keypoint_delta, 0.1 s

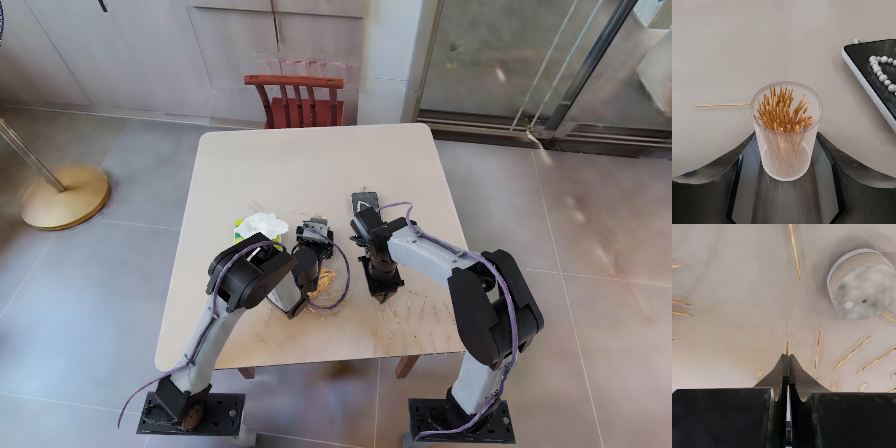R 112 828 354, -1 100 8, 98 -1 21, 1. L -39 843 563, 15 -1 99, 99 1 -15, 41. Camera 869, 0 82 57, 100 -1 0

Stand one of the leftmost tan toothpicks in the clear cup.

R500495501503499501494499499 L500500500492500501508500499
